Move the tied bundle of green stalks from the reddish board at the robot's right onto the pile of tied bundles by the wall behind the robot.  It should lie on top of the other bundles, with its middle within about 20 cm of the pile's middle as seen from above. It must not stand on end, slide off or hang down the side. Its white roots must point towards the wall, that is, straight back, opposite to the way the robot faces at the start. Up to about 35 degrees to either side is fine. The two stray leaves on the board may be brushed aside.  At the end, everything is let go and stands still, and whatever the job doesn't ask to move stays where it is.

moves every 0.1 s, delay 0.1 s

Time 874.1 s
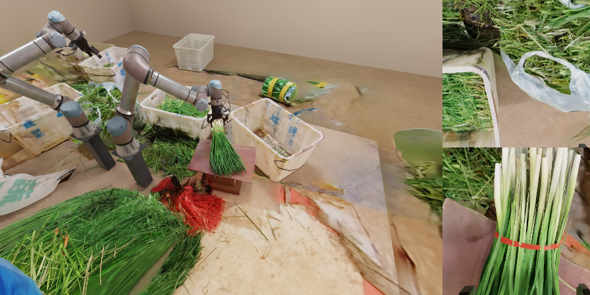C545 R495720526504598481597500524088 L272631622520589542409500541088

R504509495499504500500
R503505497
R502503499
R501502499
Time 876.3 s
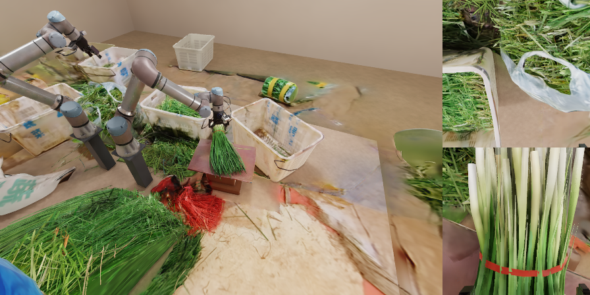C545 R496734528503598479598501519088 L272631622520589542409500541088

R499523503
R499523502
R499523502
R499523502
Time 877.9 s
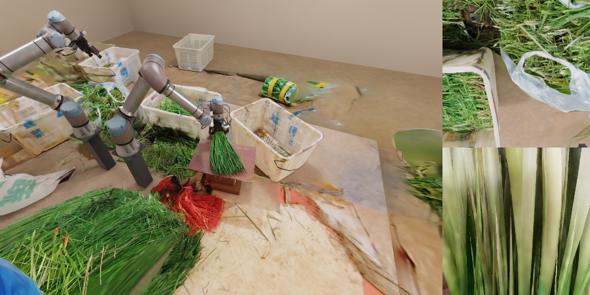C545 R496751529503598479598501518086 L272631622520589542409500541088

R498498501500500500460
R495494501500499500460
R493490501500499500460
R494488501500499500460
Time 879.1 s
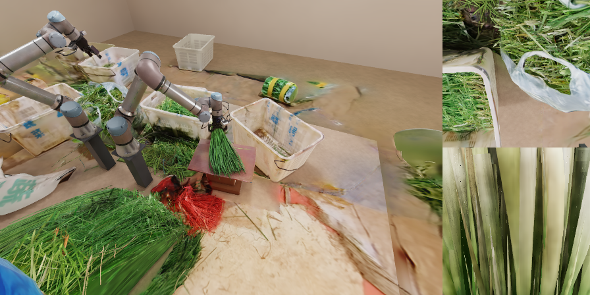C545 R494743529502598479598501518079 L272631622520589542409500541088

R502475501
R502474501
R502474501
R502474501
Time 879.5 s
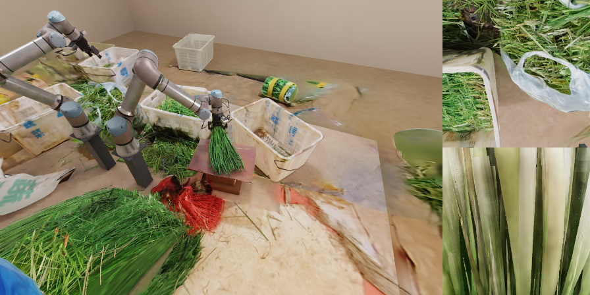C545 R494738529502598479598501518079 L272631622520589542409500541088

R502474501
R501475501
R501480501
R501485501
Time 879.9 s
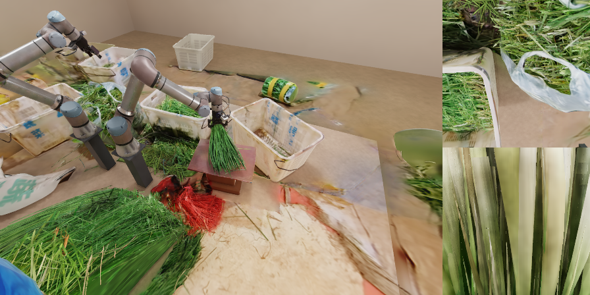C545 R494733529502598479598501518079 L272631622520589542409500541088

R502490501
R502493501
R502495501
R501497501
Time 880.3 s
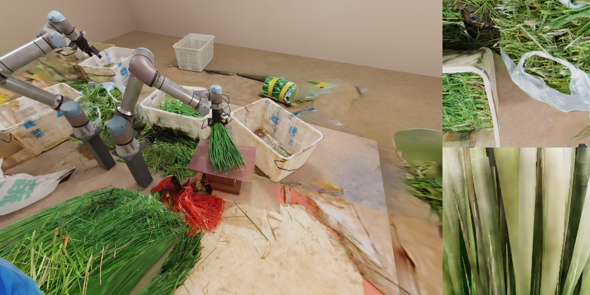C545 R494730529503598479598501518079 L272631622520589542409500541088

hold
hold
hold
hold
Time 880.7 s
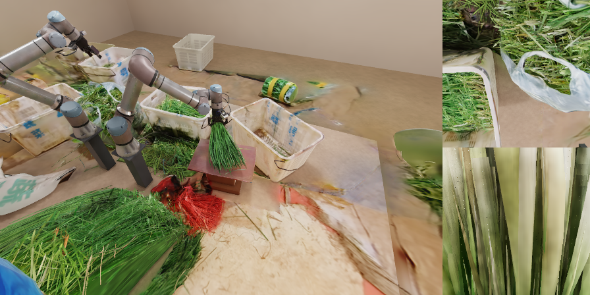C545 R494729530503598479598500518079 L272631622520589542409500541088

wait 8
R501500498
R502498494500498500490
R504495487501497501490
R507492477501495501490
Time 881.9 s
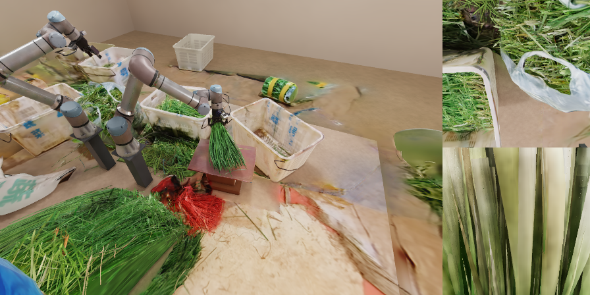C545 R494730529503598479598501519079 L272631622520589542409500541088

R510488468501493502490
R512483458502491503490
R513480448502489503490
R514477439502487504490
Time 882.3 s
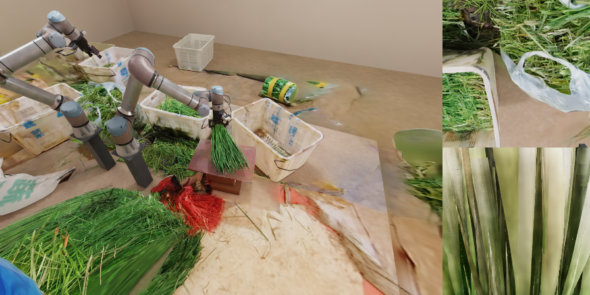C545 R496728522502598480597503524079 L272631622520589542409500541088

R515474430503485504490
R514471423503484504490
R512469416504482504490
R509467410504481503490
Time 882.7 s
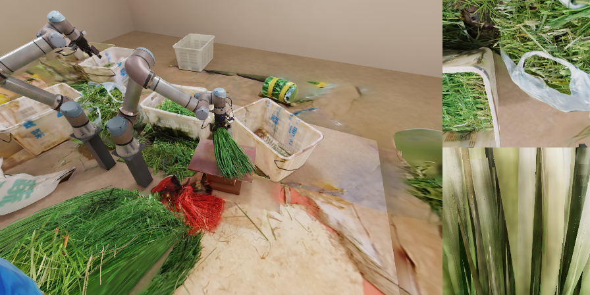C545 R498723506501598482593505535079 L272631622520589542409500541088

R506465405504480503490
R502464400504479503490
R498463397504478502490
R493462395504478502490
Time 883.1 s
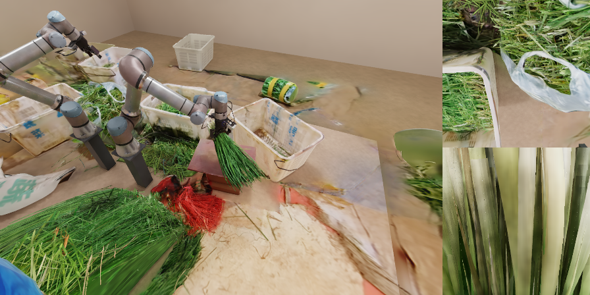C545 R499716483500599486586507550079 L272631622520589542409500541088

R488461394505477501490
R483461395504477501490
R478460396504477500490
R474461398504477499490
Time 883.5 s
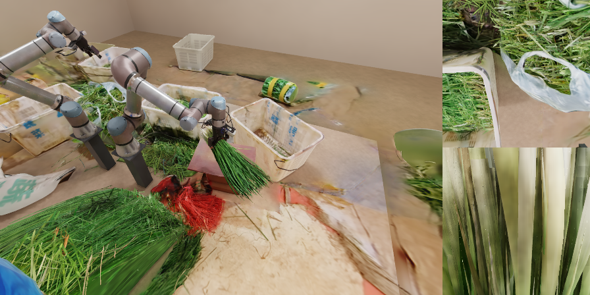C545 R495707458501599490575506566079 L272631622520589542409500541088

R470461401503477499490
R466462404503478498490
R463463409502478498490
R461464415502479497490
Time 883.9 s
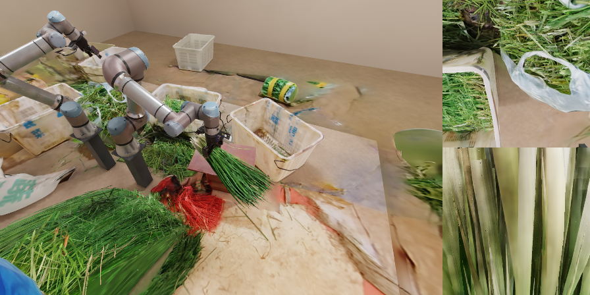C545 R487699434502600493561504579079 L272631622520589542409500541088

R460466421502480497490
R460467427501481497490
R461470434501482497490
R463472441500484497490
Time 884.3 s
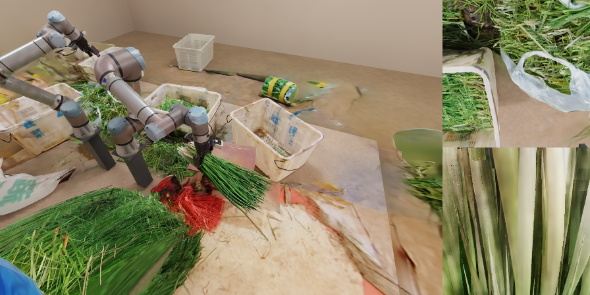C545 R477691415505600496547501588079 L272631622520589542409500541088

R466474448500485497490
R469477456500487497490
R474480463499489497490
R479484472499492498490
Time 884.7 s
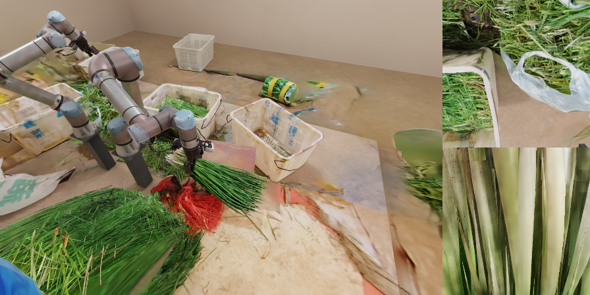C545 R468686402507600497535500593079 L272631622520589542409500541088

R485487480499494498490
R491491487500496499490
R495493493
R498495496
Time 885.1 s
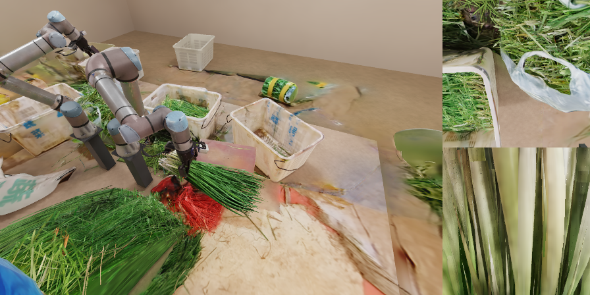C545 R463684397509600497530500595079 L272631622520589542409500541088

R500495498
R500496499
R501496500
R501497500
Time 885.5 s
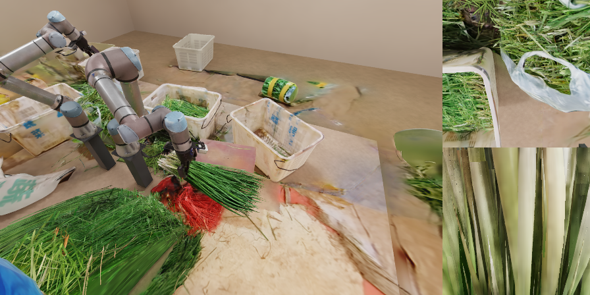C545 R463683396509600497529500596078 L272631622520589542409500541088

R501497500
hold
hold
hold
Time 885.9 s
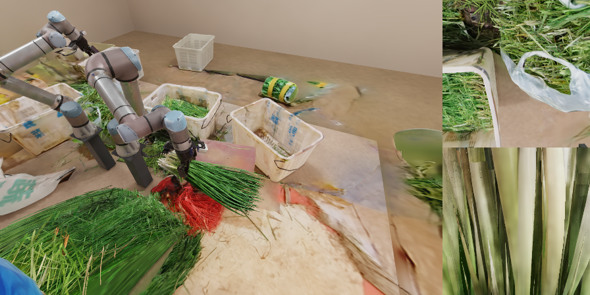C545 R463682396509600497529500596078 L272631622520589542409500541088

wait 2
R499501499
R497501495499499500490
R493502490499497500490
R488503483499494500490
R483504476499492501490
R478504469499489501490
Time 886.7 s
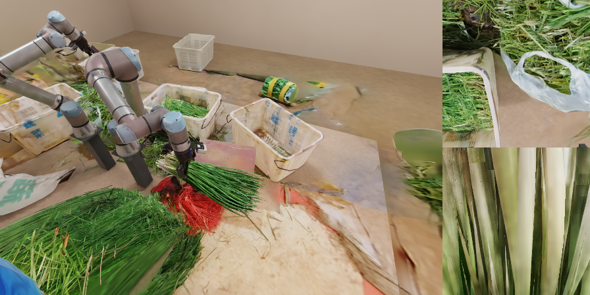C545 R462682394509600497527501596078 L272631622520589542409500541088

R472505462498487501490
R466507456498484502490
R461507450498482502490
R455508447498480502490
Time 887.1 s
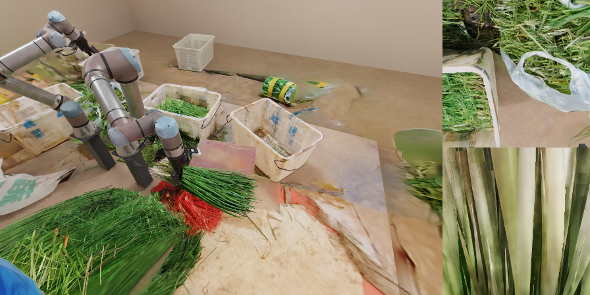C545 R455683386509600496517502599078 L272631622520589542409500541088

R449509443498478503490
R444509441498477503490
R439509439498475503490
R434509439498474503490
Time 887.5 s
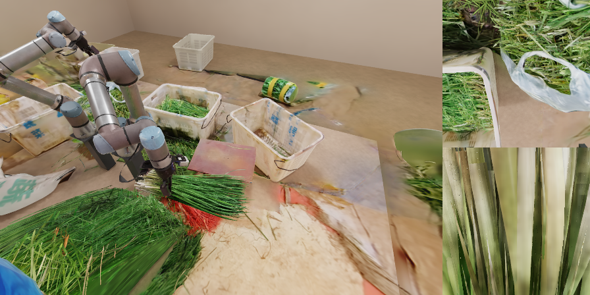C545 R443685373507600496499504600078 L272631622520589542409500541088

R429510439498473503490
R424510440498473503490
R420511442498472503490
R416511445499472503490
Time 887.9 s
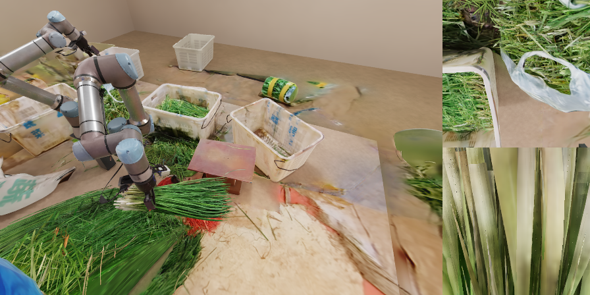C545 R426687359506600496477506597078 L272631622520589542409500541088

R414511448499472504490
R412512452500472504490
R411512456500472504490
R410511460500472503490
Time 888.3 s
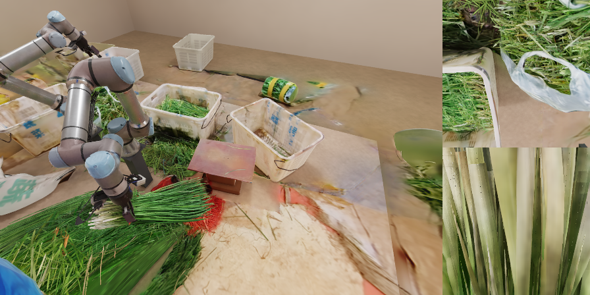C545 R405689347504600496455506589078 L272631622520589542409500541088

R411510464500472503490
R412510468501473503490
R414510473501474503490
R418510477501476503490
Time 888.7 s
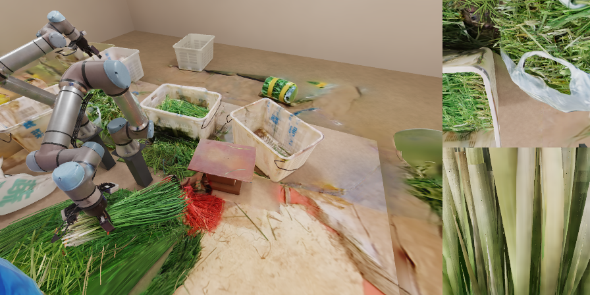C545 R383691338502600496435504576078 L272631622520589542409500541088

R422509480501477502490
R427509484501479502490
R433508487501481502490
R439508490501483502490
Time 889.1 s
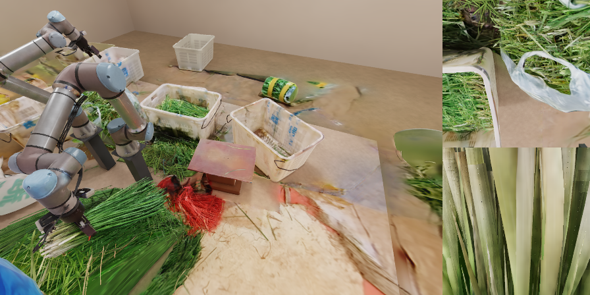C545 R364693334501600497422502562078 L272631622520589542409500541088

R447507493501485501490
R455506495501487501490
R465506497501490501490
R475505498501493501490
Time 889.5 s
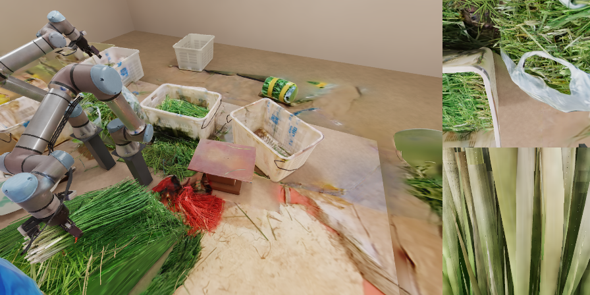C545 R350694332500600498414501551078 L272631622520589542409500541088

R484504499501496500490
R491504500
R495503501
R498503501
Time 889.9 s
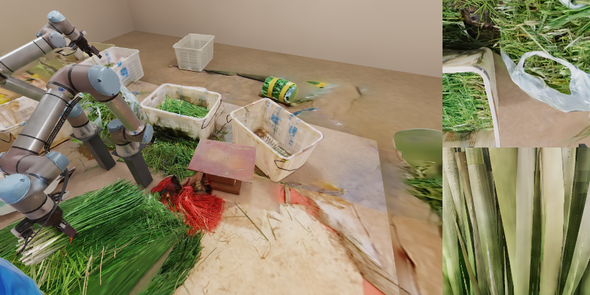C545 R346694332500600498412501548078 L272631622520589542409500541088

R499503501
R500503501
R500503501
R500502501
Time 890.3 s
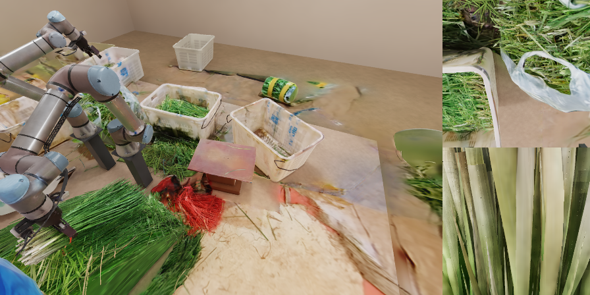C545 R345694332500600498412501547078 L272631622520589542409500541088

hold
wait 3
R500505500
R500509500
R500509500
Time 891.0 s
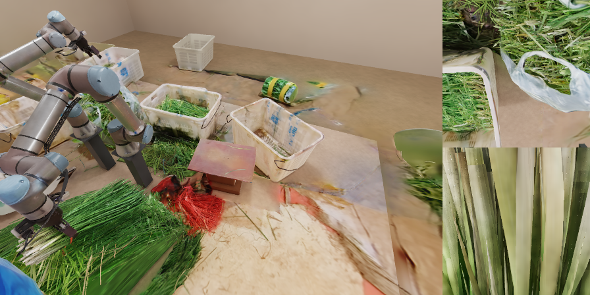C545 R345695332500600499412501547078 L272631622520589542409500541088

R500511499
R500512499
R500512499
R500512499
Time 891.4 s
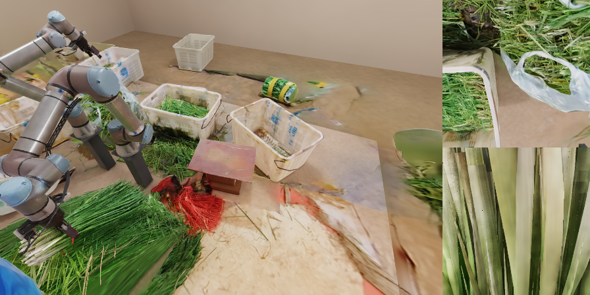C545 R345698332500600499412501547078 L272631622520589542409500541088

R500512499
R500511499
R500510499
R500509499
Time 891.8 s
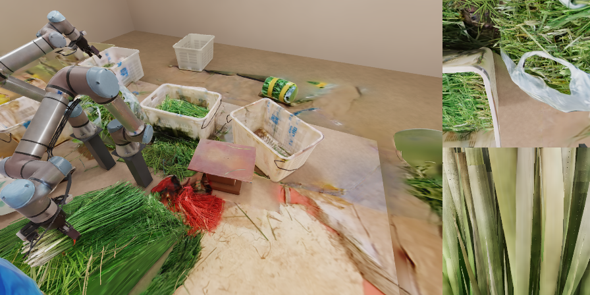C545 R345701332500600499412501547078 L272631622520589542409500541088

R500508499
R500507500
R500507500
R500506500
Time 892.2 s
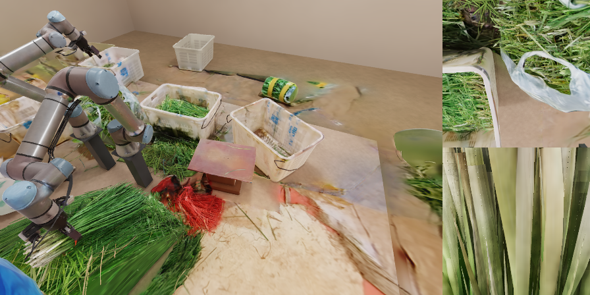C545 R345703332500600499412501547078 L272631622520589542409500541088

R500506499
R500505499
R500504499
R500504499
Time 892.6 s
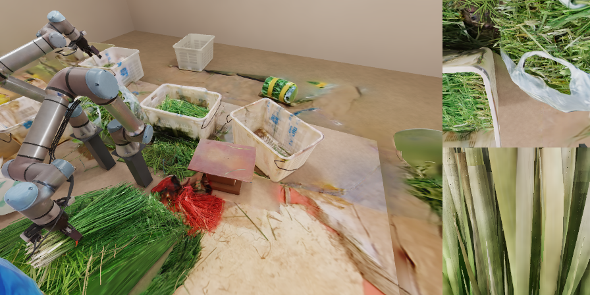C545 R345705332500600499412501547078 L272631622520589542409500541088

R500504499
R500504499
R500504499
R500504500
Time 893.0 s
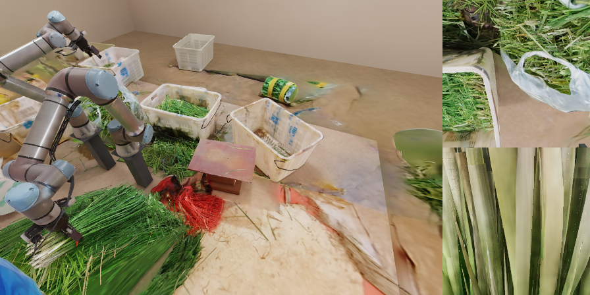C545 R345705332500600499412501547078 L272631622520589542409500541088

R500504500
R500504500
R500504500
R500504500
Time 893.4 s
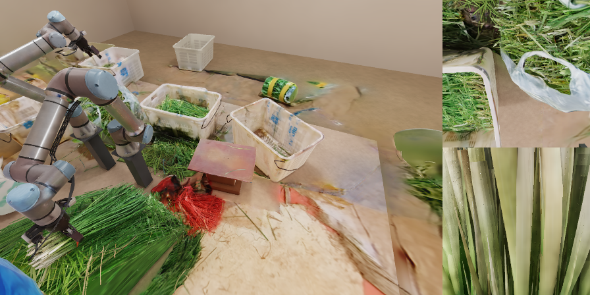C545 R345706332500600499412501547078 L272631622520589542409500541088

R500503500
R500502500
hold
hold
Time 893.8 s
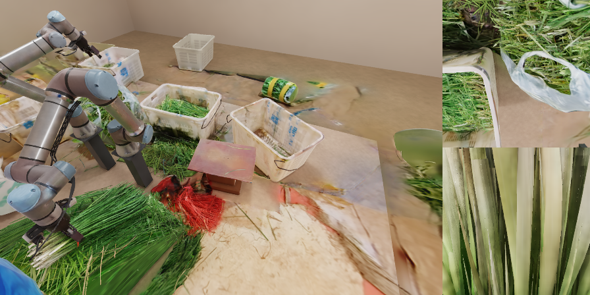C545 R345707332500600499412501547078 L272631622520589542409500541088

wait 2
R500500499500500500514
R500499499500500500510
R500498499500500500510
R500496499500500500510
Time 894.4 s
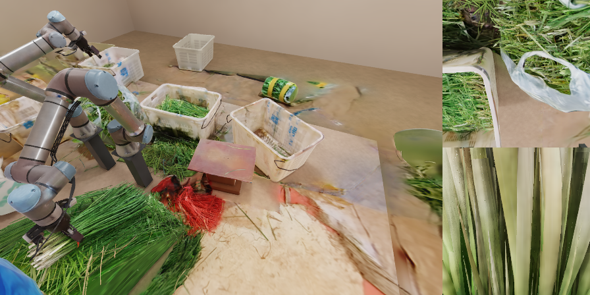C545 R345707332500600499412501547078 L272631622520589542409500541088

R501490500500500500510
R501485501
R501481502
R502477502
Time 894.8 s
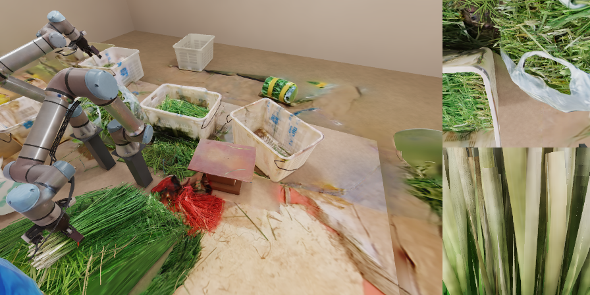C545 R345706332500600499412501547088 L272631622520589542409500541088

R502477503
R502476503
R502476503
R502475503
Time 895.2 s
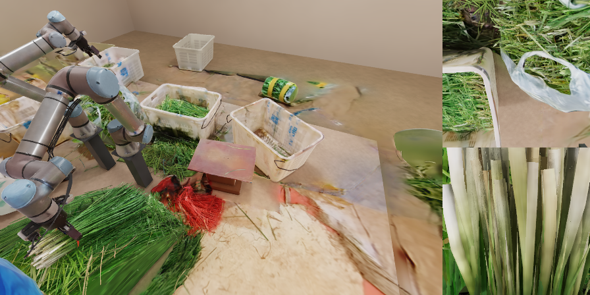C545 R346701333500600499412501547088 L272631622520589542409500541088

R502475503
R502475503
R502475503
R502475503
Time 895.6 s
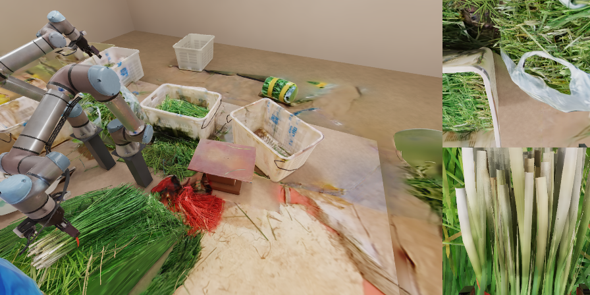C545 R346695333500600499412501547088 L272631622520589542409500541088

R502476503
R502476503
R502476503
R502475503
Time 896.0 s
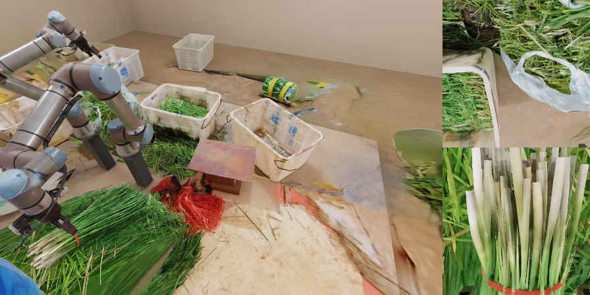C545 R346689334500600499412501547088 L272631622520589542409500541088

R502475503
R502475503
R501481502
R501487502
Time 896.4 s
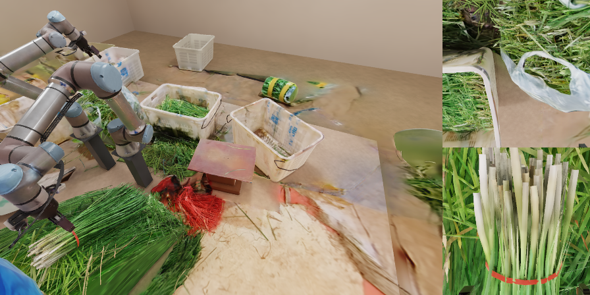C545 R346684334500600499412501547088 L272631622520589542409500541088

R501492501
R501495501
R501497501
R501498501
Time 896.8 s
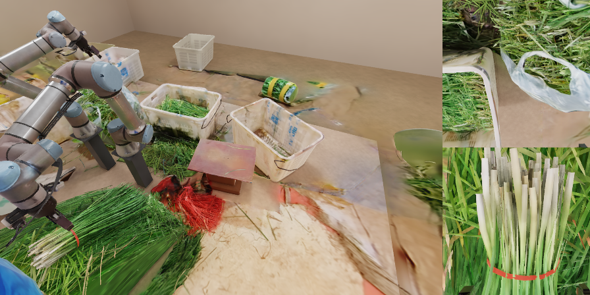C545 R347682335500600499412501547088 L272631622520589542409500541088

hold
hold
hold
hold
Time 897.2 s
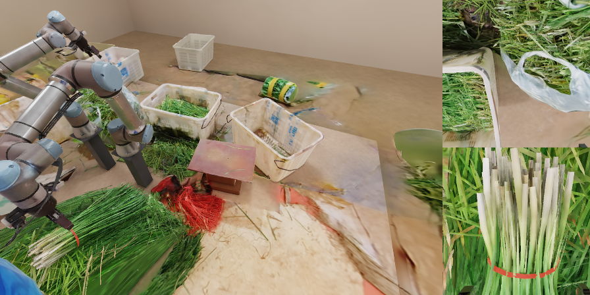C545 R347681335500600499412501547088 L272631622520589542409500541088

hold
hold
hold
hold
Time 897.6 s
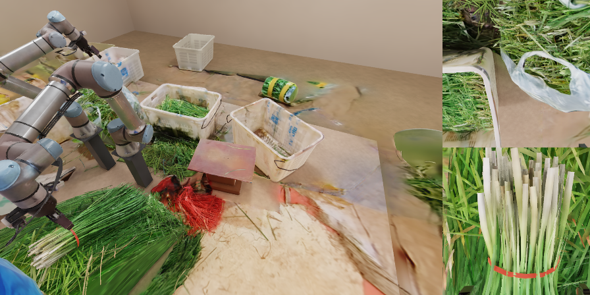C545 R347681335500600499412501547088 L272631622520589542409500541088

hold
hold
hold
hold
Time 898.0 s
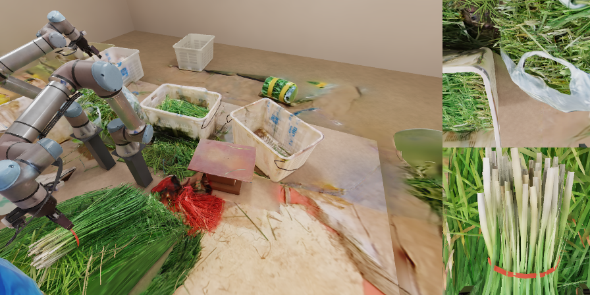C545 R347681335500600499412501547088 L272631622520589542409500541088

hold
hold
hold
hold
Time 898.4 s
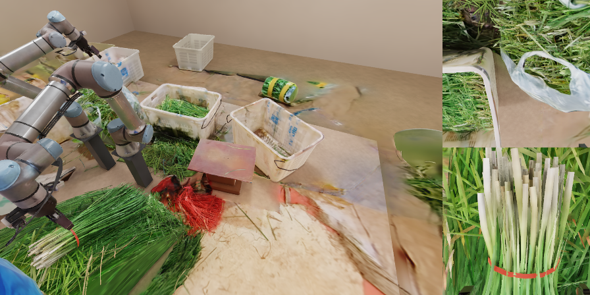C545 R347681335500600499412501547088 L272631622520589542409500541088

done
